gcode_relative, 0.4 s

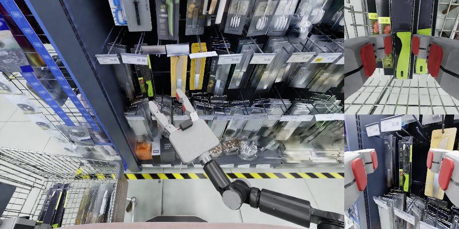R 550 43 992, 84 50 19, 51 -86 1, 106. L 146 670 471, 0 -4 -100, 8 -100 4, 46. Base. Camera 80 1 1461, 64 2 -77, 1 -100 -2

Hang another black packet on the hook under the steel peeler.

T2 G91 G1 X0.2 Y-0.3 Z-1.5 A0.1 B0.3 C-0.1 S39.6
